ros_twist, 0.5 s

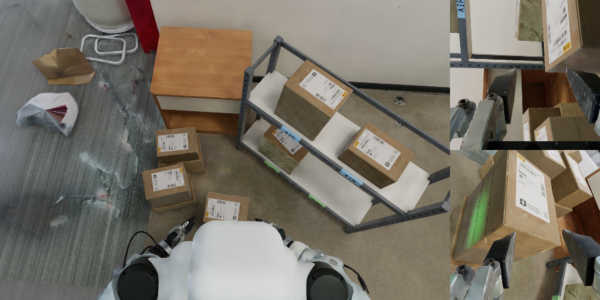R 177 -100 342, 53 71 -45, 70 -8 71, 47. L 187 137 341, 72 -67 -18, -22 2 -97, 47. Camera 46 26 1519, 34 0 -94, 3 -100 1

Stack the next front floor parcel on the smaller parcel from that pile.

right_twist: {linear: {x: 0.065, y: -0.005, z: -0.104}, angular: {x: 0.00, y: 0.00, z: 0.00}}
right_gripper: {position: 0.047}
left_twist: {linear: {x: 0.065, y: -0.010, z: -0.103}, angular: {x: 0.00, y: 0.00, z: 0.00}}
left_gripper: {position: 0.046}
